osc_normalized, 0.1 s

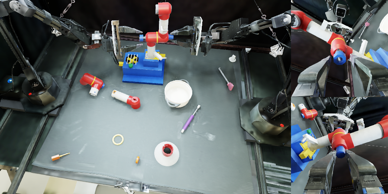R 239 -62 206, -16 99 0, 32 5 94, 19. L 213 71 203, 17 -98 2, -54 -11 -83, 41. Camera -426 -59 777, 53 9 -84, 15 -99 -2

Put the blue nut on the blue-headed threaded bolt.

[0.000, 0.000, 0.000, 0.000, 0.000, 0.000, 1.00, 0.001, -0.001, 0.002, -0.056, 0.313, -0.008, -0.32]
